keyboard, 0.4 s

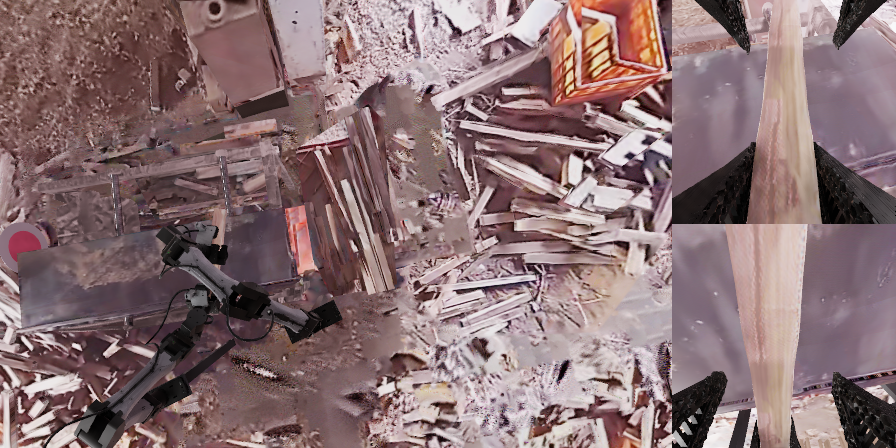R -439 1176 27, 4 100 -4, 100 -4 -7, 93. L -452 1200 -85, 5 63 78, 100 0 -7, 46. Camera 1497, 0 99 12, 100 0 0

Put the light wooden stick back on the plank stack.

R> f16 L> x46
